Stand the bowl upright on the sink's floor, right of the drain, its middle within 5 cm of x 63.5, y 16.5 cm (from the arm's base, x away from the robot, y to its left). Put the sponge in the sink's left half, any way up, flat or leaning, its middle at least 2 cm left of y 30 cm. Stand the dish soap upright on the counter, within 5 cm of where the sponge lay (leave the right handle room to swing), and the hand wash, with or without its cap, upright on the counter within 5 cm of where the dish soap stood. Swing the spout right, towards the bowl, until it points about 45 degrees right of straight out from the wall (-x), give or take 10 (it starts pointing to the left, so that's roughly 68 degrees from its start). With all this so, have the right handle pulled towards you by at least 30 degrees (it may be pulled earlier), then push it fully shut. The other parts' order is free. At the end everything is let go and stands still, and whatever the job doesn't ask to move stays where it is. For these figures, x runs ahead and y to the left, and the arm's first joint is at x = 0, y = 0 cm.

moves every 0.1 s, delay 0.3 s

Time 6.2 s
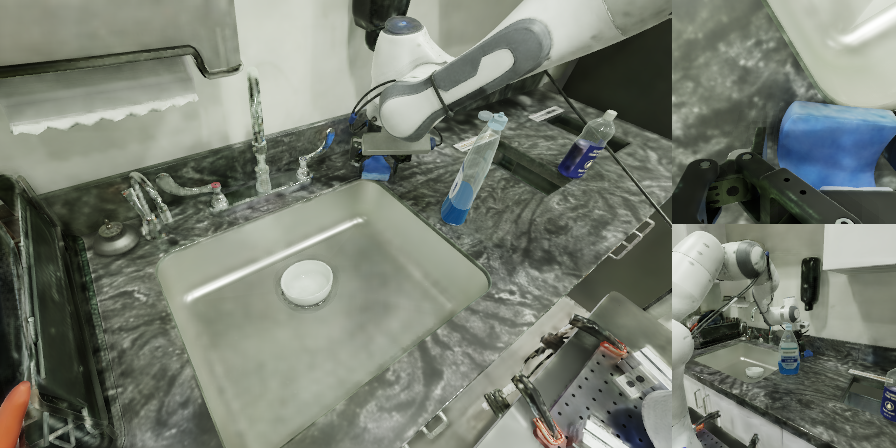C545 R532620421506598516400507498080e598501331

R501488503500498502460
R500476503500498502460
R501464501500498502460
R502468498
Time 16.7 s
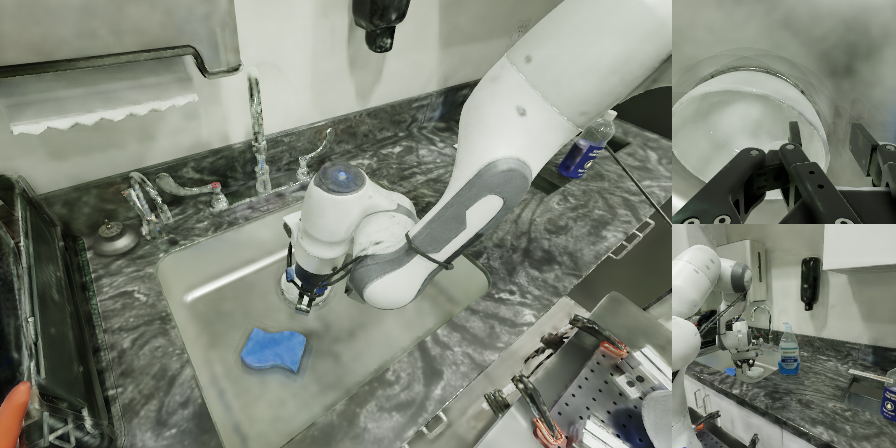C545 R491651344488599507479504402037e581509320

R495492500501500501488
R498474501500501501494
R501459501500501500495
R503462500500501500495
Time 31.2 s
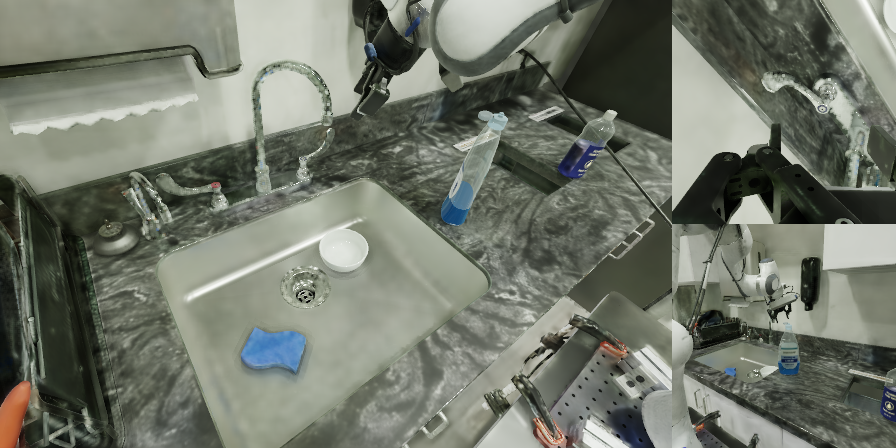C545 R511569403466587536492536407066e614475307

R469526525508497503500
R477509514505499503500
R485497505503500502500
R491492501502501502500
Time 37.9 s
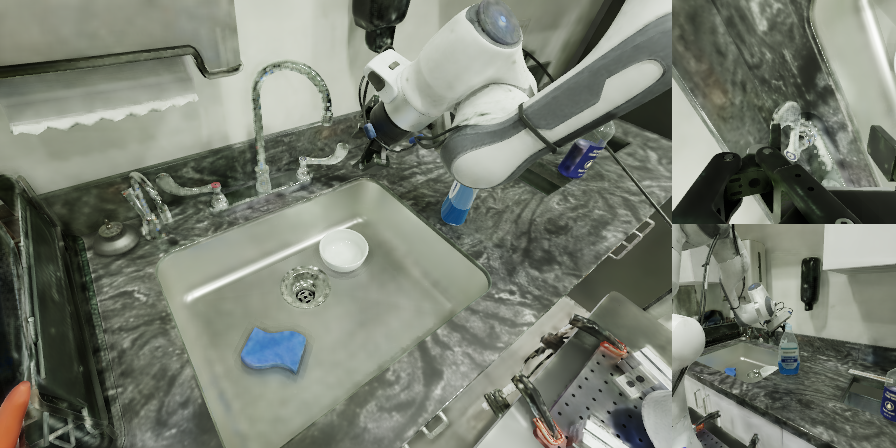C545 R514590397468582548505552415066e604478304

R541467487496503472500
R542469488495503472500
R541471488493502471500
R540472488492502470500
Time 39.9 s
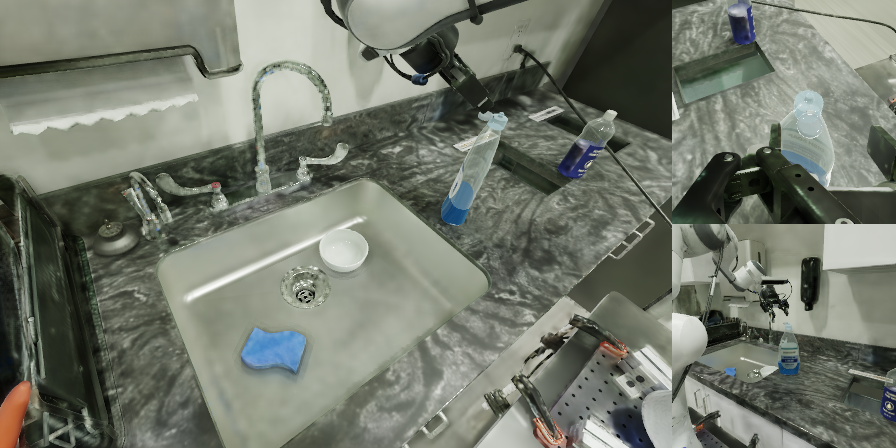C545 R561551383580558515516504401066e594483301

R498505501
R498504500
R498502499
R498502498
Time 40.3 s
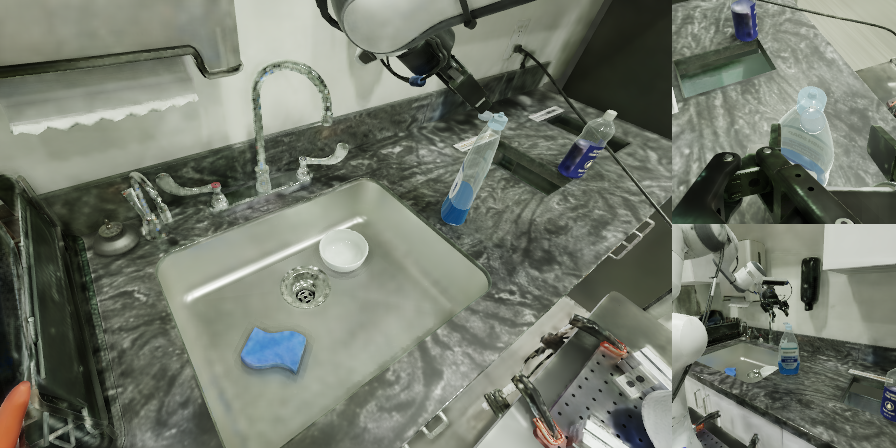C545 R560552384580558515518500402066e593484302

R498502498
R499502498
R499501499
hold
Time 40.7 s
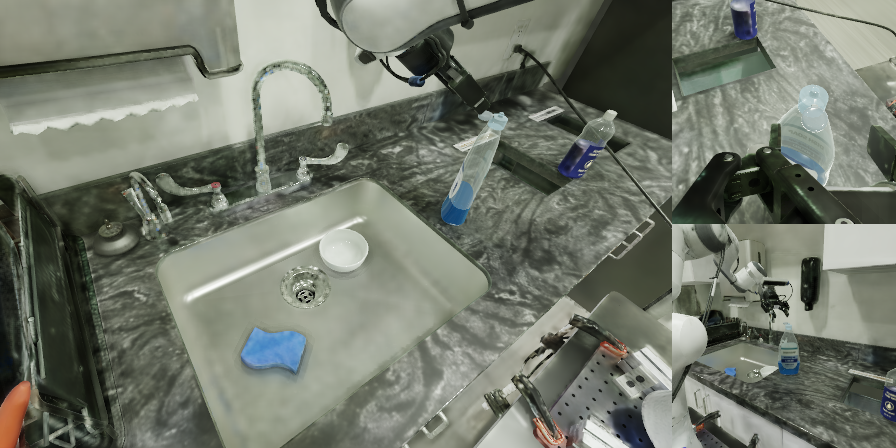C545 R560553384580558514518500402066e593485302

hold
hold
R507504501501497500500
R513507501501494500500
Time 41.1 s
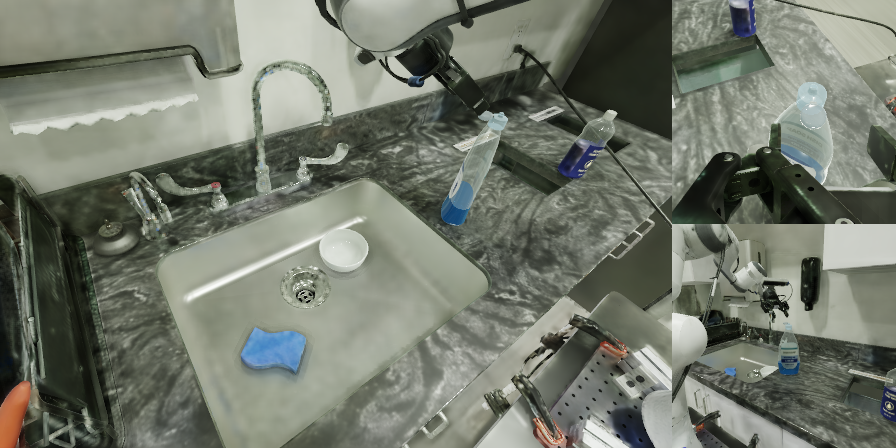C545 R560553384580559514518499402066e593484302

R523511502501489500500
R532512502501485499500
R540515503501487499500
R545518502500490499500
R544519504500493500500
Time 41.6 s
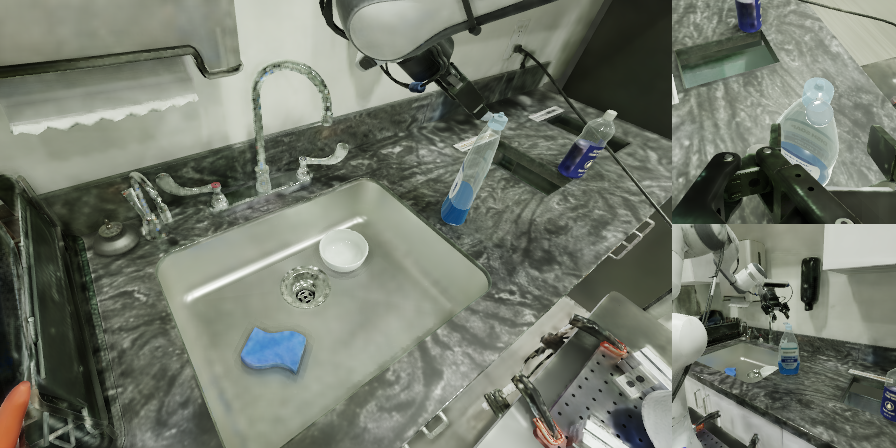C545 R561556385579559517522500402066e595483302

R542520506501495500500
R531513504501496499500
R522507502502497499500
R513501500502497499460
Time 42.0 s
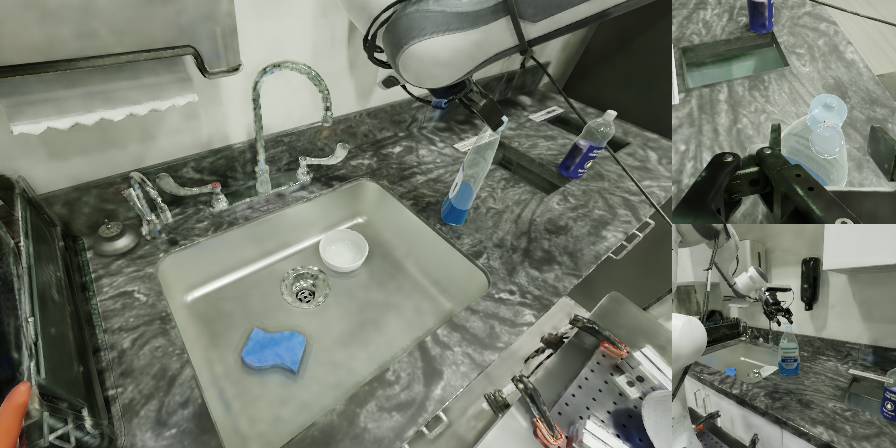C545 R570562386577559522529499404066e602478300

R509499500503497499460
R508498501503497499460
R508498501503497499460
R507498501503497499460
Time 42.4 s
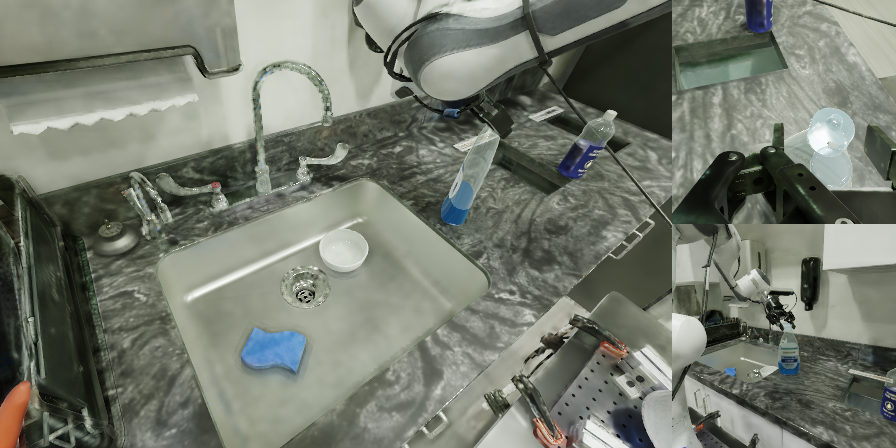C545 R575565387577560522529498404057e604476300

R507497501503498499468
R505492500503498500475
R502486500502499500478
R500475499501499500478
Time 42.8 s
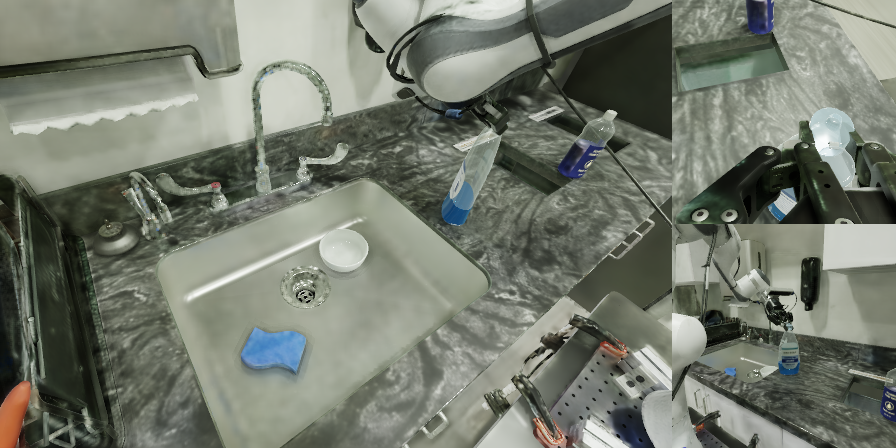C545 R577565387577559523530498405023e605476299

R499465499501499500478
R500469499
R501475498
R502482498499500497490
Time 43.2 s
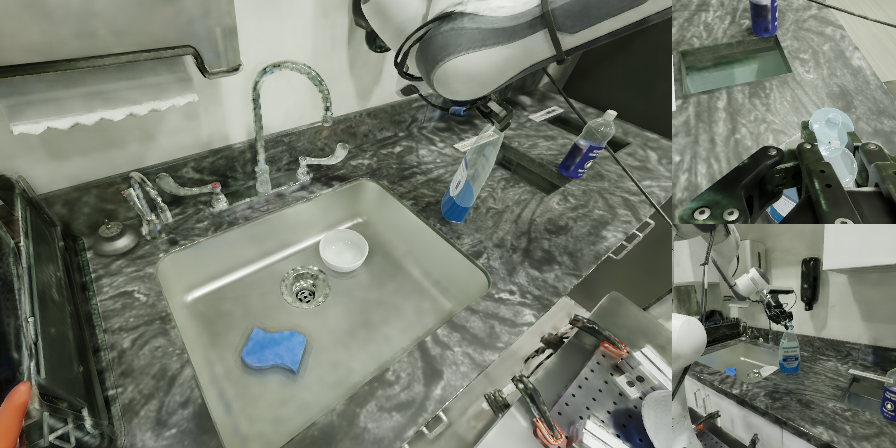C545 R577563387576560525531500405023e607475299

R503487498498500496490
R503489498498500495490
R501491499498500496490
R499492501
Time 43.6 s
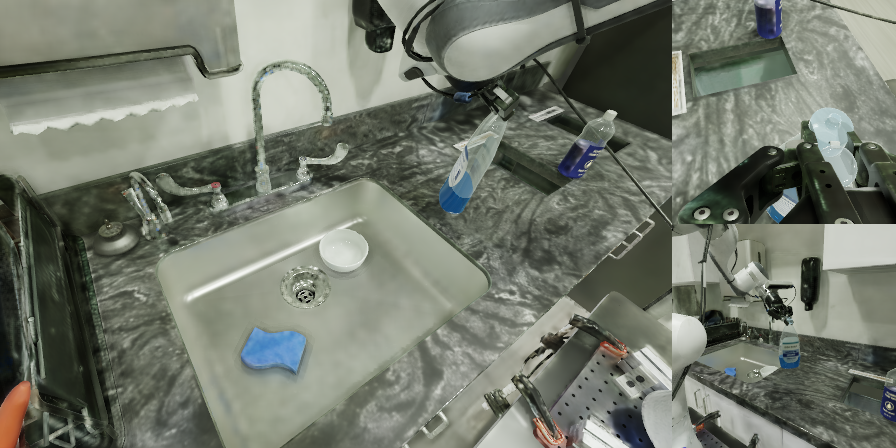C545 R576558387574561527532503405023e610473297

R498495502
R499498503
R499501503
R499502502
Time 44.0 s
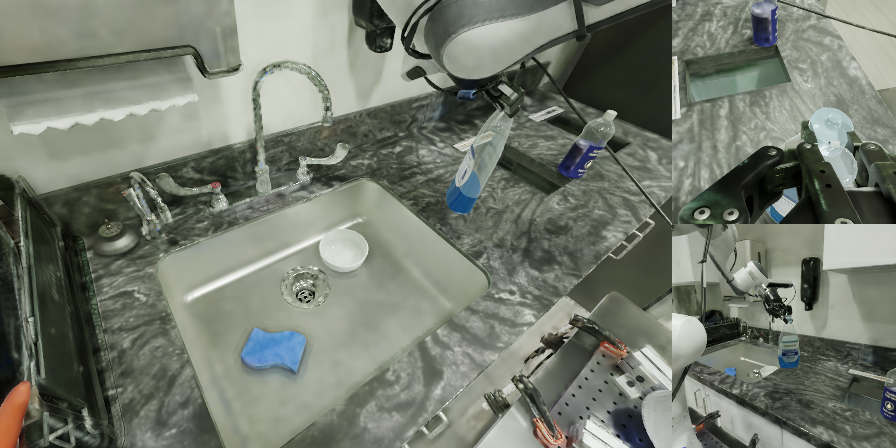C545 R577556386576559526532500405023e609473297

R499503501
R499502501
hold
hold
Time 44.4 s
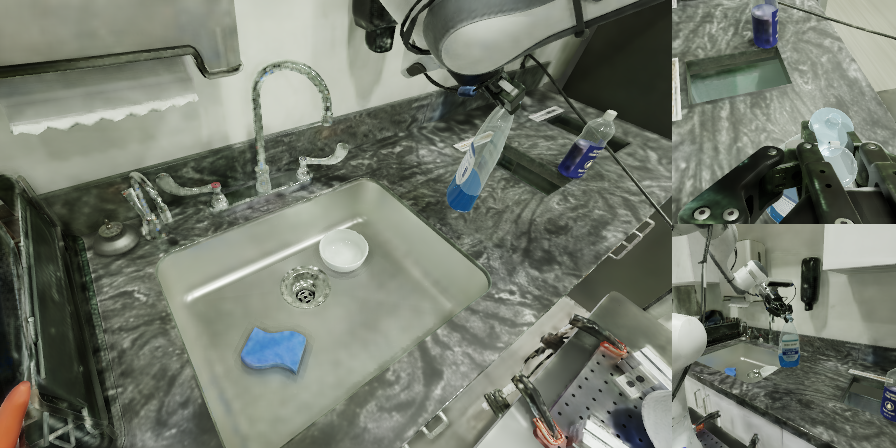C545 R577555387577559526532500405023e609473297

hold
hold
hold
hold
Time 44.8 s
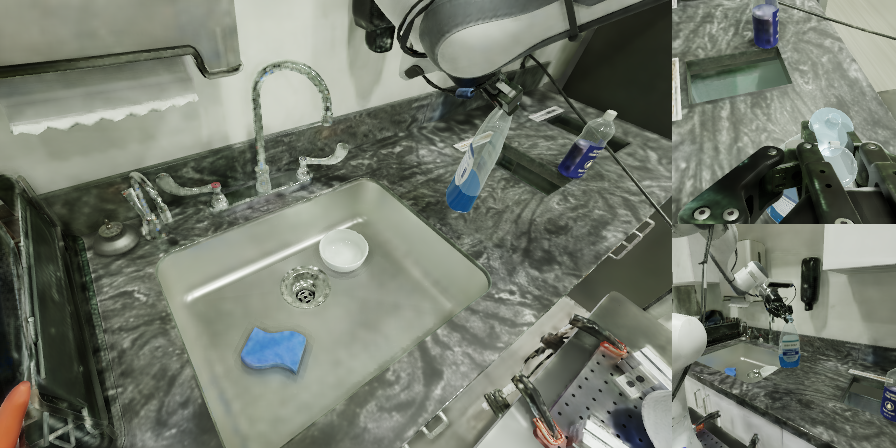C545 R577556387577559526532499405023e608474297

hold
R495497505500494500490
R490493511500487500490
R477490525500475501490
R465490537500466502490
R458493543500460503490
R456497544499457503490
R454504545499456502490
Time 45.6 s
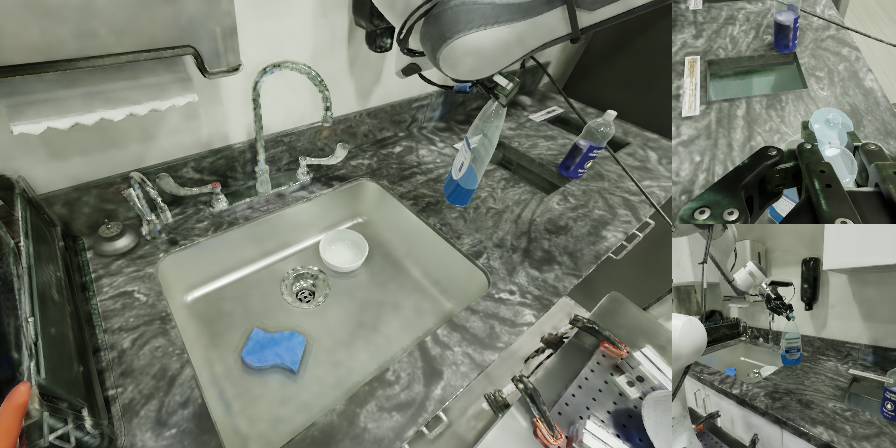C545 R573553392574557536544499410023e609474297

R454508548498456502490
R454512551498460502490
R454514554497464502490
R458515550498471502490
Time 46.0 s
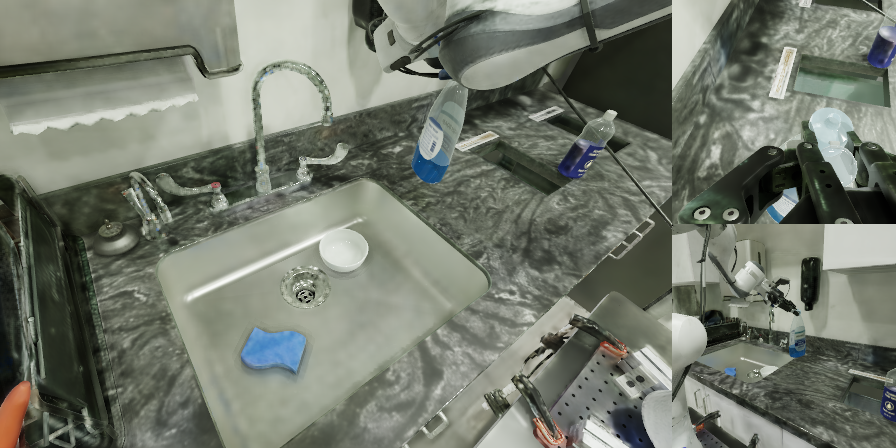C545 R557551408553557563577499436023e610473297

R460516546498475501490
R469519533499482501490
R476521522499487502490
R483525512499491502490
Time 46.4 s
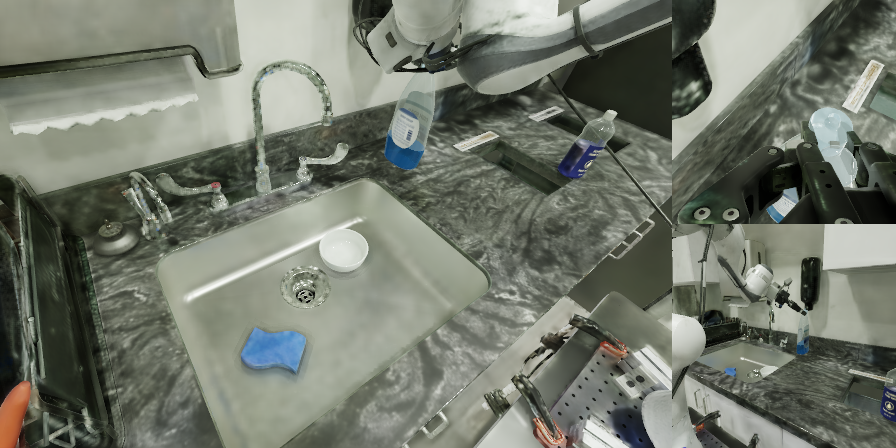C545 R545553423529558576594499466023e611474300

R488528507499494503490
R491521504499496503490
R493514503500497504490
R494507503500498505490
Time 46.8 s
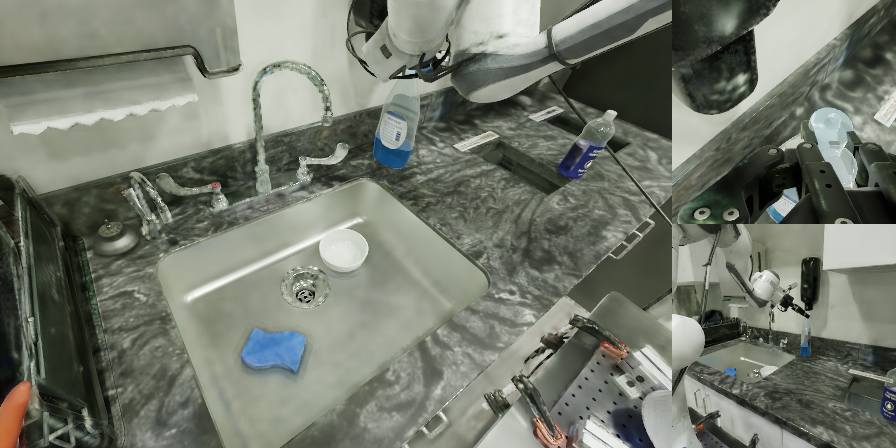C545 R540559430521558579597497477023e607476304

R494504503500498505490
R495503502500498505490
R495504502500498505490
R497504501500499504490
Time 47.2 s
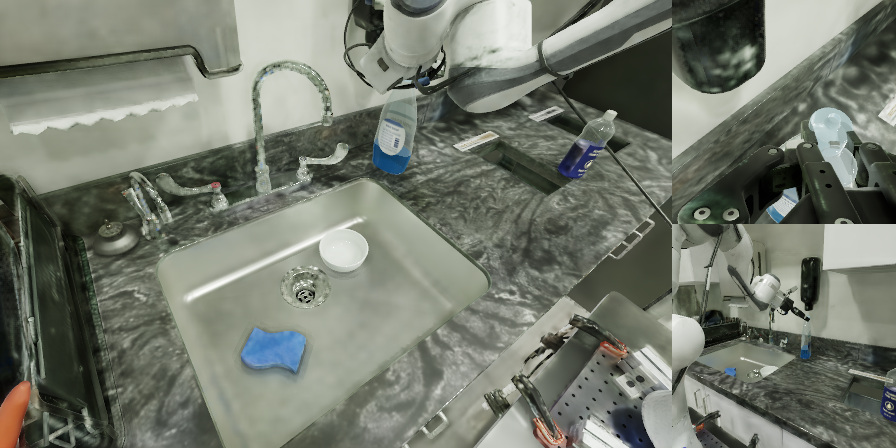C545 R540563430520558579598495478023e606478305

R498504500499500503490
R499504498
R499502497
R499502497
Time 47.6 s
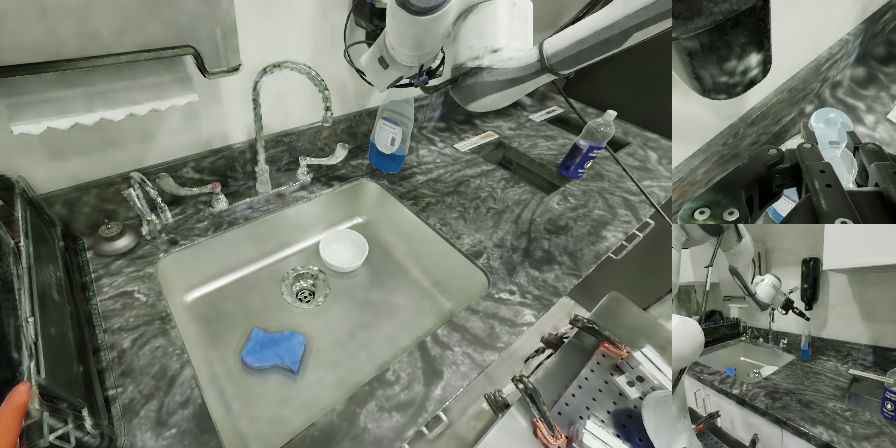C545 R539563431517558580598499480023e606478305

R500501497
R501501498
R502500499
R502500499
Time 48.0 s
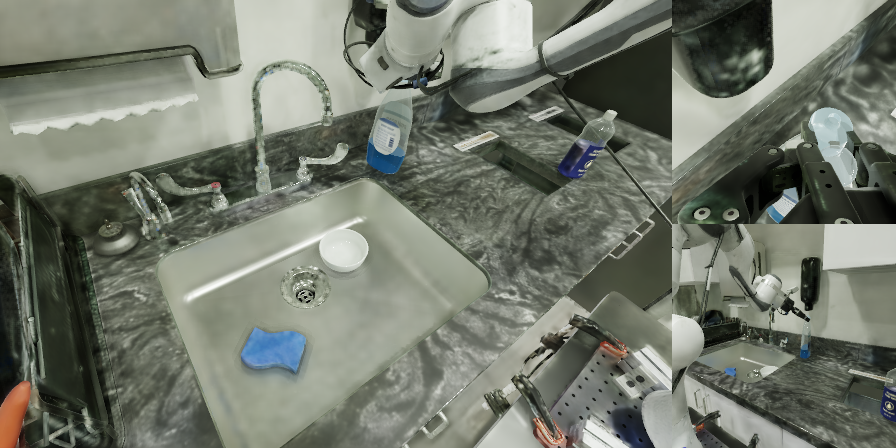C545 R538563431517559579598500480023e606478306

R502500499
R501500498
R501500498
R501500498
R501500498
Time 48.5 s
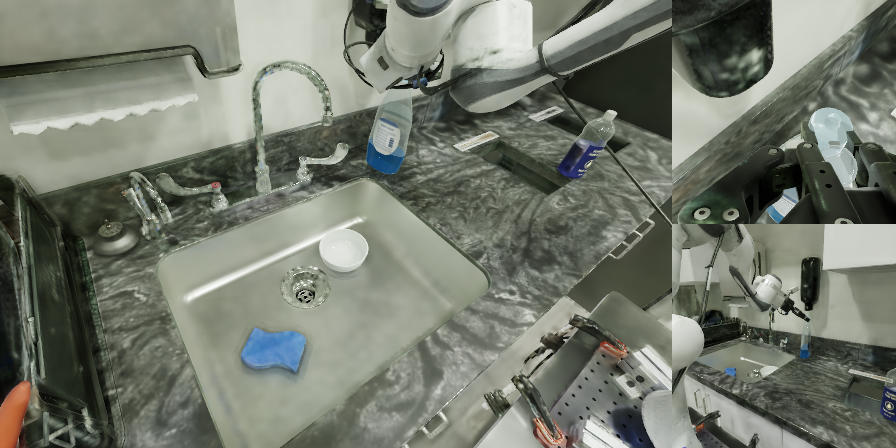C545 R538563431517559579598500480023e606478306

hold
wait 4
R501498499500500500540
R501498499500500500540
R501498499500500500540
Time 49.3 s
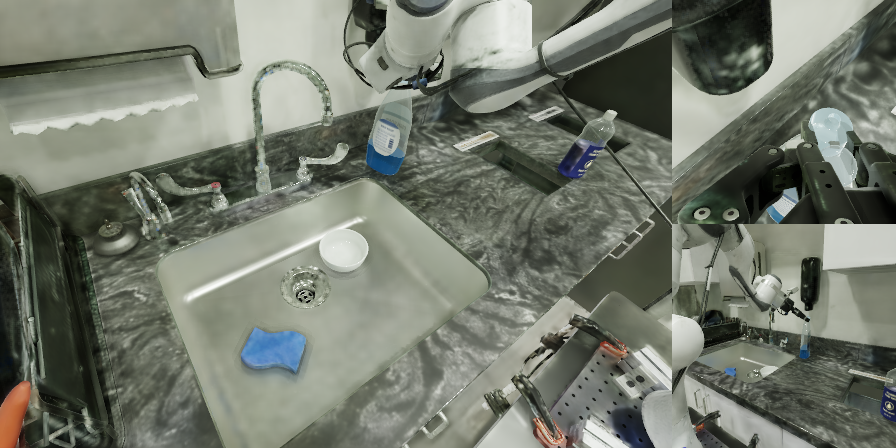C545 R538564431517559579598500479023e606478306

R501500499500500499532
R499494487500500499523
R497488475500500499514
R495480466500500499505
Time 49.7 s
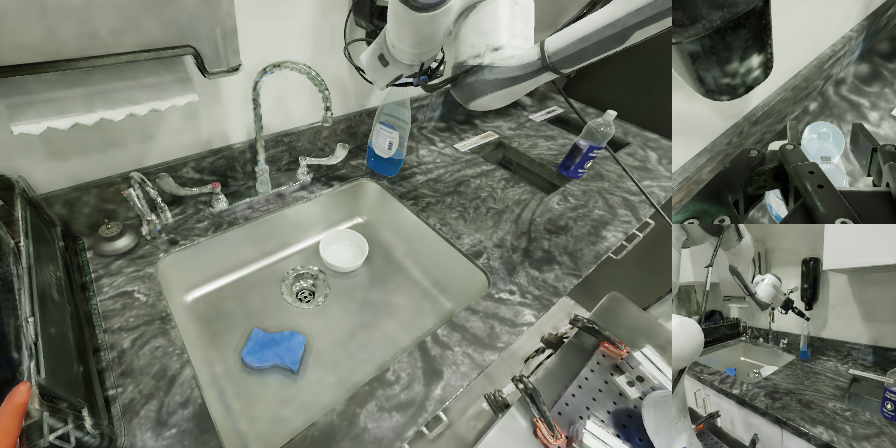C545 R538562431516559579598501479047e606477305

R495476462
R501482469496504506500
R507490477493508512500
R526496482489514519522
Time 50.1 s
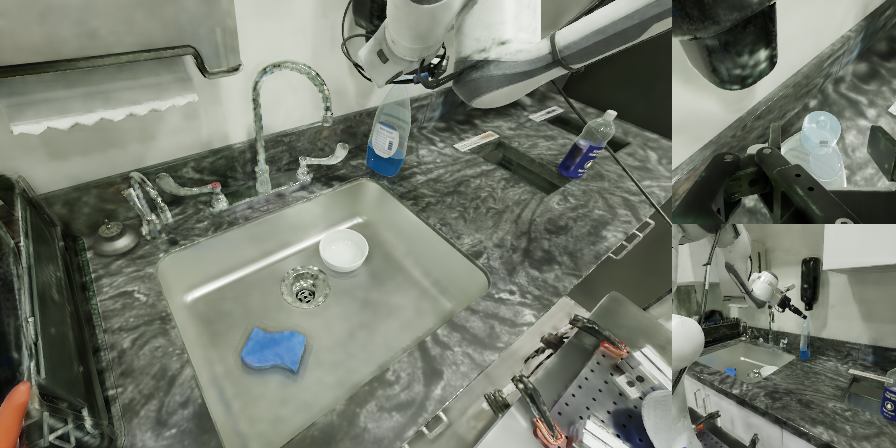C545 R536559425516559579598501480066e608475303

R541500483487519523522
R561504482485523524519
R575507481485525525510
R584513482487525523500
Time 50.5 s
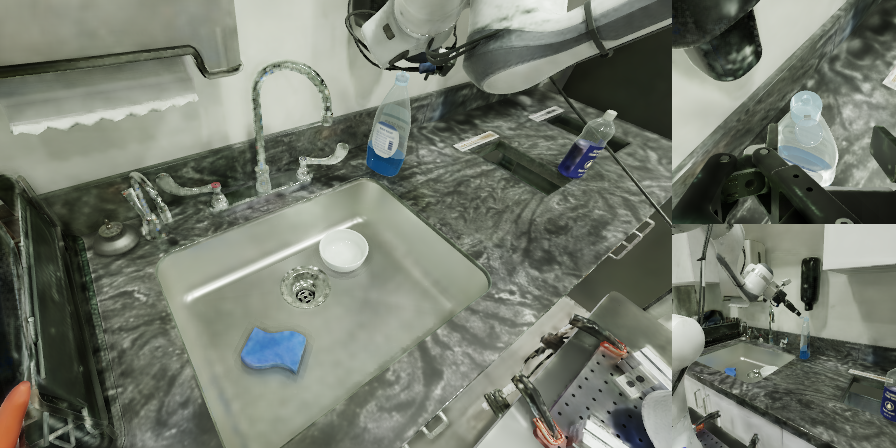C545 R538555418515566573595511471074e615472299

R586518483488525521500
R585524487490524520500
R582527491491524519500
R580530498492524518500
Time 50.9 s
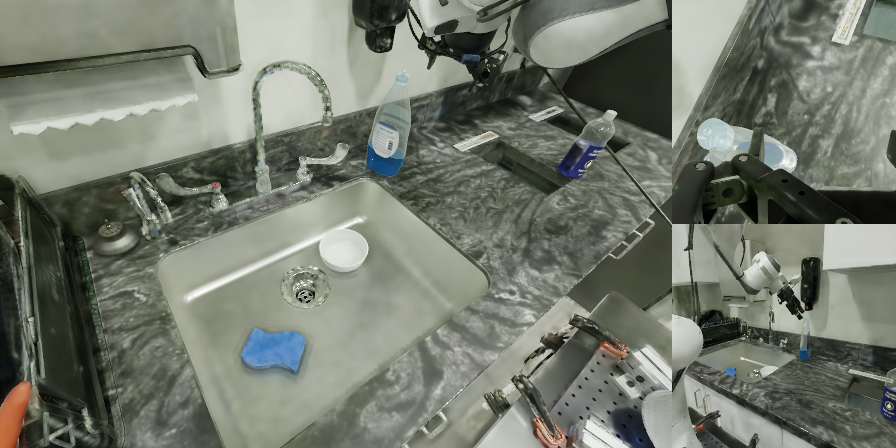C545 R560556413517580557581522445088e627468294

R579531503493524517500
R577530511493524517500
R576529516493524517500
R576526523493523517500
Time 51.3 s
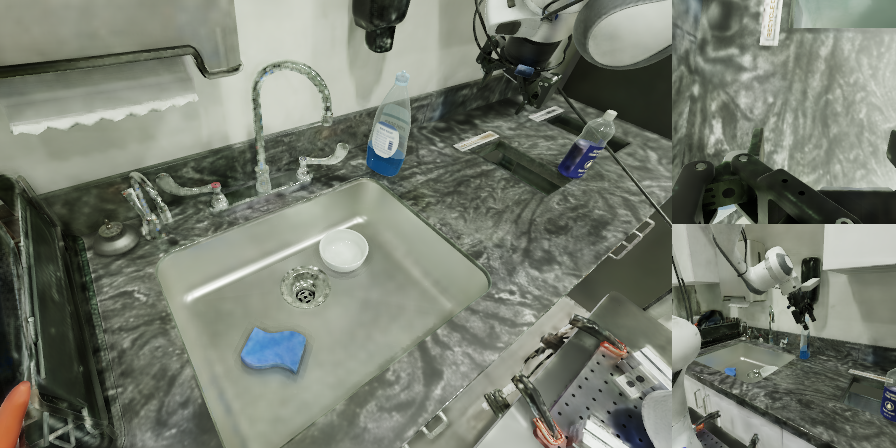C545 R587564411516589543560526424088e638466290

R577523530494523516500
R578517537494522515500
R580513543493522514500
R581503548492520512500
